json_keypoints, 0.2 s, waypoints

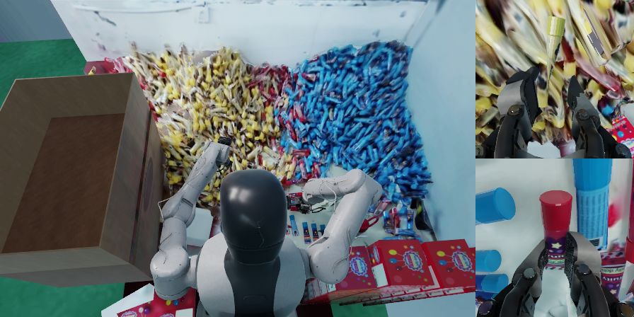R 354 -322 17, 1 11 -99, 99 -16 0, 18. L 580 68 165, 29 -11 -95, -34 -94 0, 30. Camera -146 34 1410, 52 -2 -85, -7 -100 -1
{"right": {"points": [352.7, -334.6, 136.3, 335.6, -318.8, 17.1, 372.8, -324.8, 16.9]}, "left": {"points": [546.1, 80.3, 279.0, 571.9, 44.4, 164.7, 588.9, 91.0, 164.6]}}

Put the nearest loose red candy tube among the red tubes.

{"right": {"points": [380.0, -322.0, 216.9, 372.7, -306.9, 97.6, 392.1, -311.9, 97.5]}, "left": {"points": [546.0, 79.6, 279.3, 571.5, 43.7, 164.9, 588.7, 90.8, 164.9]}}
